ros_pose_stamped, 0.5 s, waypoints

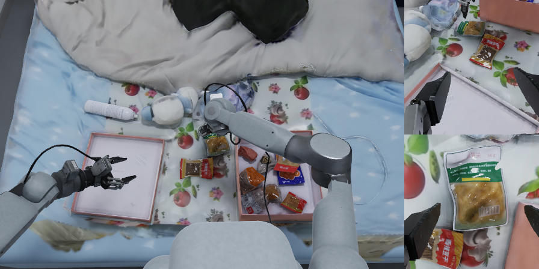R 582 -23 94, 17 -3 -99, 14 -99 5, 89. L 400 269 242, 39 -67 -63, -87 -50 0, 65. Camera 27 32 1365, 40 0 -92, -1 -100 -1
right_pose: {position: {x: 0.5816, y: -0.0225, z: 0.0938}, orientation: {x: 0.994, y: 0.070, z: 0.084, w: 0.019}}
right_gripper: {position: 0.0885}
left_pose: {position: {x: 0.3996, y: 0.2693, z: 0.2416}, orientation: {x: 0.781, y: -0.452, z: 0.373, w: 0.215}}
left_gripper: {position: 0.0652}

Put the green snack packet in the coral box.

right_pose: {position: {x: 0.5835, y: -0.0247, z: 0.0227}, orientation: {x: 0.996, y: 0.021, z: 0.087, w: 0.023}}
right_gripper: {position: 0.0946}
left_pose: {position: {x: 0.3995, y: 0.2693, z: 0.2414}, orientation: {x: 0.781, y: -0.452, z: 0.373, w: 0.215}}
left_gripper: {position: 0.0657}
